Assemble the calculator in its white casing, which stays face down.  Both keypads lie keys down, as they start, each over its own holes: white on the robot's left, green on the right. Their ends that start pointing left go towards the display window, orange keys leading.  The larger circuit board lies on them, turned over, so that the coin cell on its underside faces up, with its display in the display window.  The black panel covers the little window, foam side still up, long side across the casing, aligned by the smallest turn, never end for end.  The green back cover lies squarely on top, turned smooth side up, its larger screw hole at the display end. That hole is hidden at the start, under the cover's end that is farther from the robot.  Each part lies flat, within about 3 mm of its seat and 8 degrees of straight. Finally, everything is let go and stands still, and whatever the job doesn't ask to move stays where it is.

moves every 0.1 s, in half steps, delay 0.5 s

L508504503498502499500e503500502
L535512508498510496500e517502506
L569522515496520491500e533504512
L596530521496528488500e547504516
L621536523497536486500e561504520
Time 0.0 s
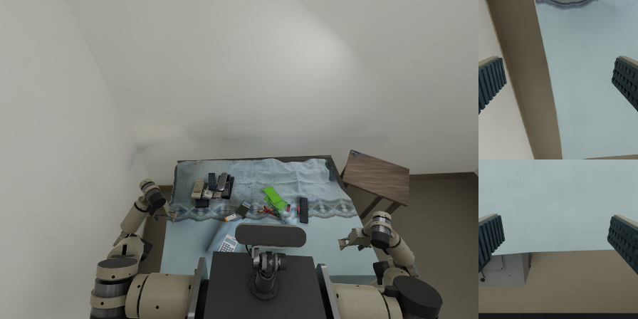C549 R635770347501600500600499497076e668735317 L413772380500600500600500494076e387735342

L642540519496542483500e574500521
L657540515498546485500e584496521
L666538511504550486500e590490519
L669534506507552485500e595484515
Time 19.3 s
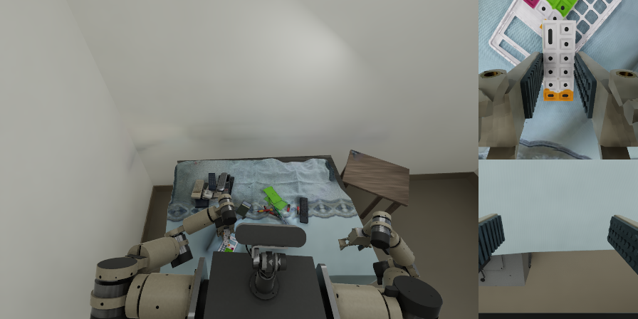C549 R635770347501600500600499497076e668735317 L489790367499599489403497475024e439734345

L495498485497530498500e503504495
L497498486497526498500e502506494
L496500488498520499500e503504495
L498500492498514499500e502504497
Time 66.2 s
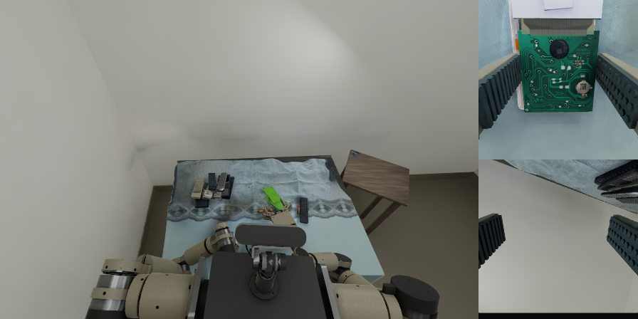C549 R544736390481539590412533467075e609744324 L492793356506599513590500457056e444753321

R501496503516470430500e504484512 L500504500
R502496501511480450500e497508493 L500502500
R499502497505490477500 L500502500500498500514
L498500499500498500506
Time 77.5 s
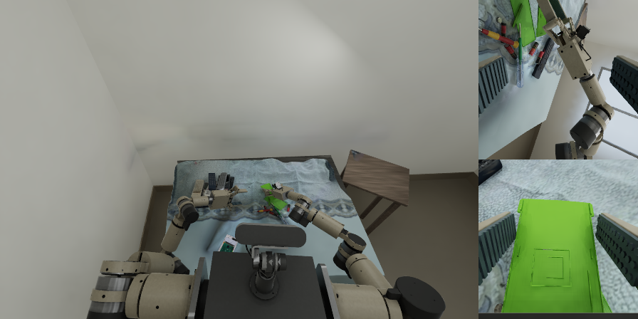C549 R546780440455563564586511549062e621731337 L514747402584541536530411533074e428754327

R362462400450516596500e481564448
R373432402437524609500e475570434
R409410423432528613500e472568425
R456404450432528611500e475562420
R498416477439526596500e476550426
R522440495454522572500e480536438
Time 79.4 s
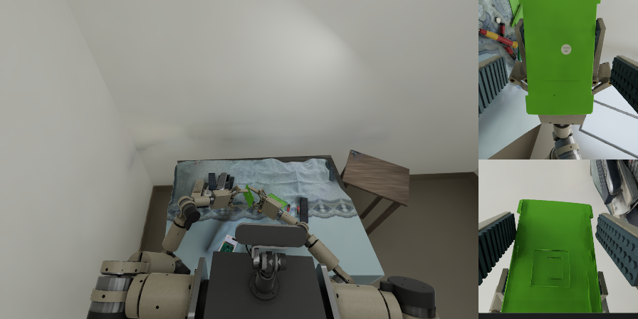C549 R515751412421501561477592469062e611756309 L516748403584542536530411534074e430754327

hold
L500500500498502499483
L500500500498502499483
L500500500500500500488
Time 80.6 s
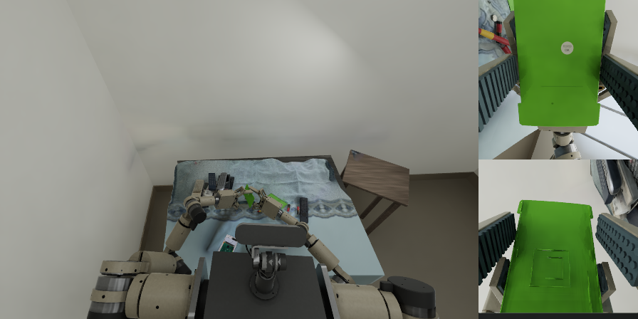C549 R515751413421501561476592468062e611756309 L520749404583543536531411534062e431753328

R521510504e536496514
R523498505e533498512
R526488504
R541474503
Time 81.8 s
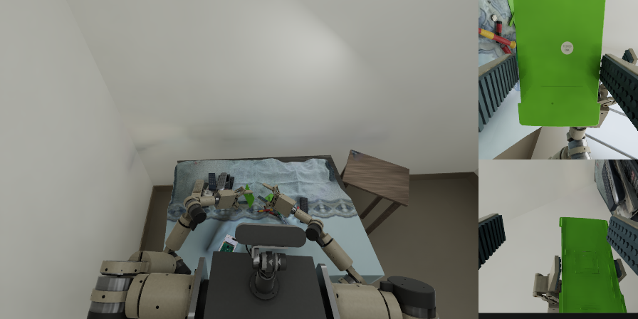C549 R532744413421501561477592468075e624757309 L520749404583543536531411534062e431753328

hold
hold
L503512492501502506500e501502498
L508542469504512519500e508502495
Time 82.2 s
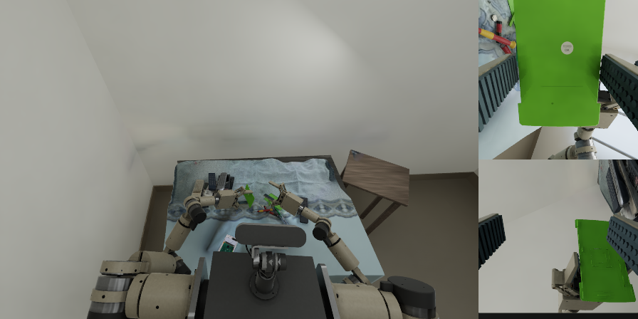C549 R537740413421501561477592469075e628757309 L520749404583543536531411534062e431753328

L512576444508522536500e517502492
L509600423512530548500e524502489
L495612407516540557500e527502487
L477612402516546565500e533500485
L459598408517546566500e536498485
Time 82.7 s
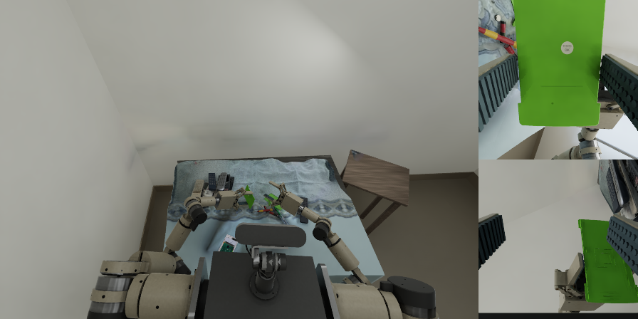C549 R537740413421501561477592469075e628757309 L520750403582544536533412534062e431753328

L446576418518546564500e534498484
L438552430516546560500e535496487
L437530446513540554500e533496485
L445514460511532545500e527496487
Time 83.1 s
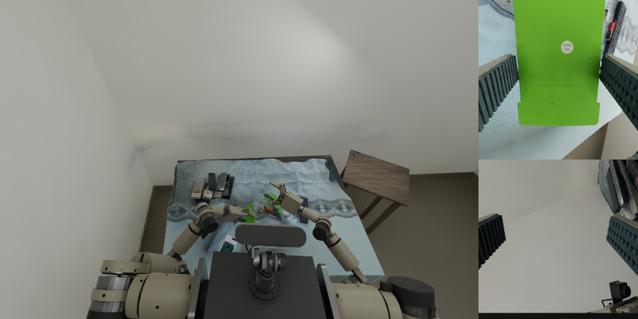C549 R537740413421501561476592469075e628757309 L519775384563574521574434509062e436753326

L461504472510524533500e518498490
L476500485505514518500e509500494
L492500495501504506500e504500498
hold
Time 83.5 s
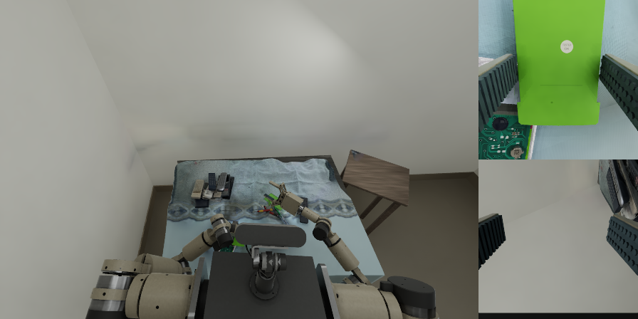C549 R537740413421501561476592469075e628757309 L506791367527595516594478472062e444753322

hold
hold
hold
L493502496
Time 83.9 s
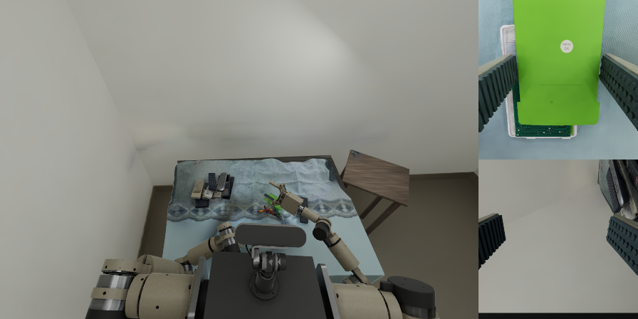C549 R537740413421501561476592469075e628757309 L498792362509598519591500458062e447752320

L486504489
L484506488
L484506488
L484506488
L483506489
L483506489
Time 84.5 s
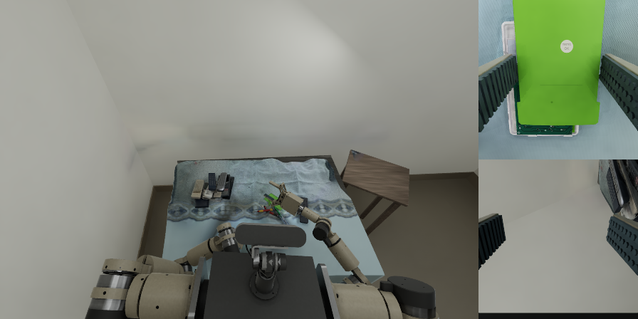C549 R537740413421501561476592469075e628757309 L497792361509598519591500458062e447753320

L484506488
L493506493
L498508499
L498508499
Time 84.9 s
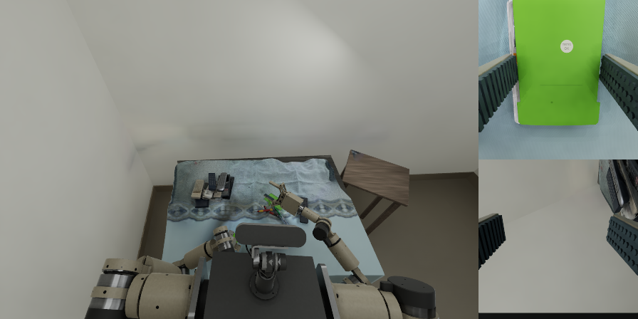C549 R537740413421501561476592469075e628757309 L493793358509598519591500458062e444755318

L500506500e509502487
L500504500e511502486
hold
L500502500500500500514
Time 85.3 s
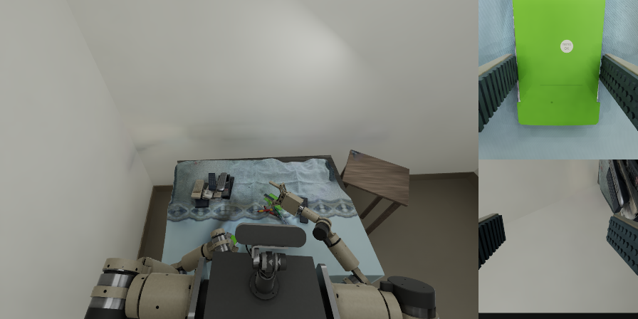C549 R537740413421501561476592469075e628757309 L491794356509598519591500458062e442757316

L500500500500500500508
hold
hold
hold
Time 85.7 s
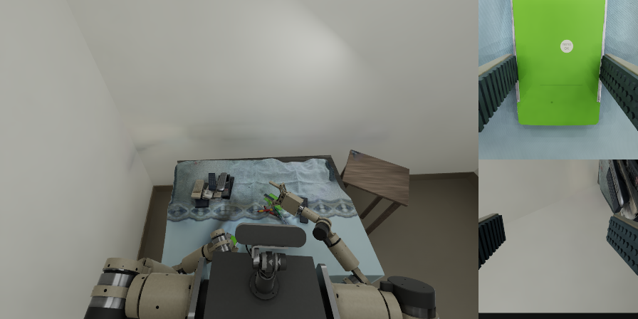C549 R537740413421501561476592469075e628757309 L491796356509598519591500458062e443758314

hold
L500496500
L500490500
L500478500
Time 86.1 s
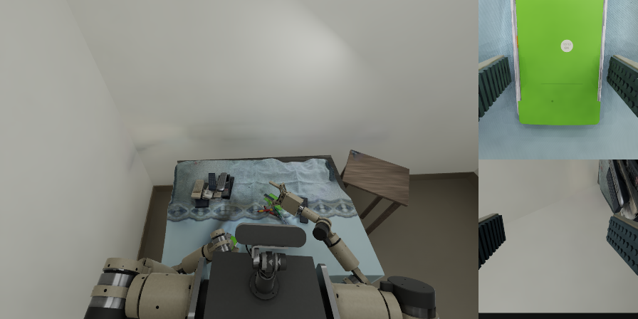C549 R537740413421501561476592469075e628757309 L491796356509598519591500458071e443757314

L500470500
L502460508
L503452514
L504452517
L504452517
L502454515
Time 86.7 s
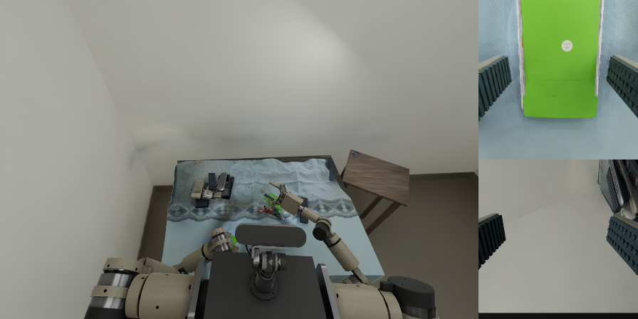C549 R537740413421501561476592469075e628757309 L491792356509598519591500458071e444756315

L502458515
L502468515e501476536
L501478517e490478538
L500488512
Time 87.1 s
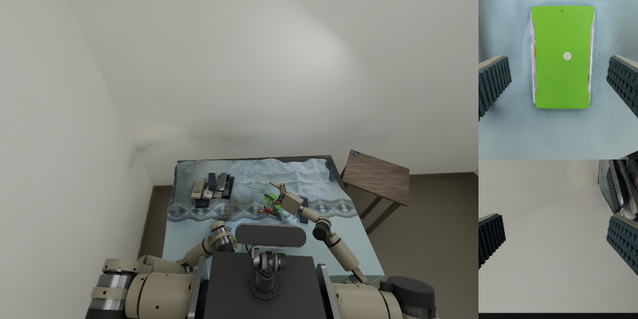C549 R537740413421501561476592469075e628757309 L491782359509598519591500458071e449752320

L501496503
hold
hold
hold
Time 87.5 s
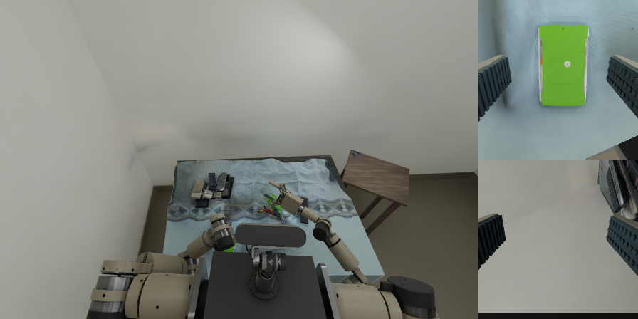C549 R537740413421501561476592469075e628757309 L492774362509598519591500458071e452746325

hold
hold
hold
hold
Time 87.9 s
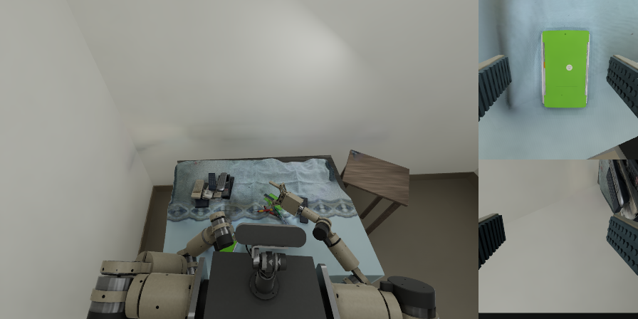C549 R537740413421501561476592469075e628757309 L492773363509598519591500458071e451745327

hold
hold
hold
hold
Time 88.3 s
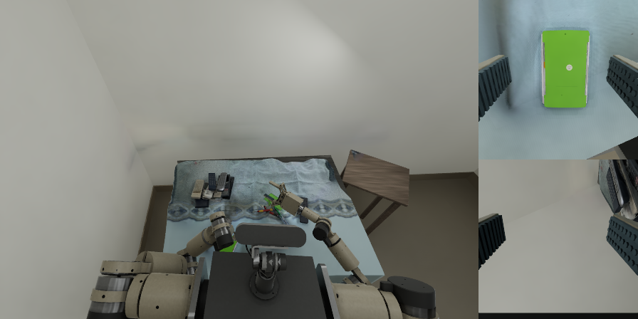C549 R537740413421501561476592469075e628757309 L492773363509598519591500458071e451745327

hold
hold
hold
hold
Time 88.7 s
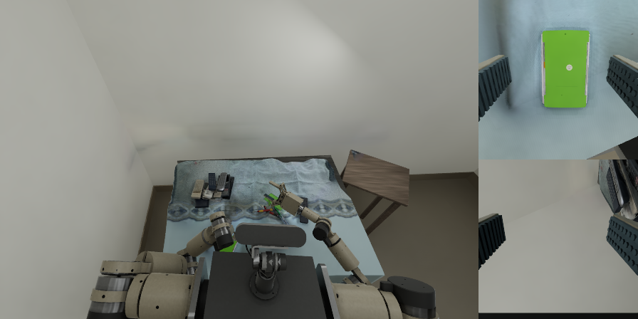C549 R537740413421501561476592469075e628757309 L492773363509598519591500458071e451745327

done
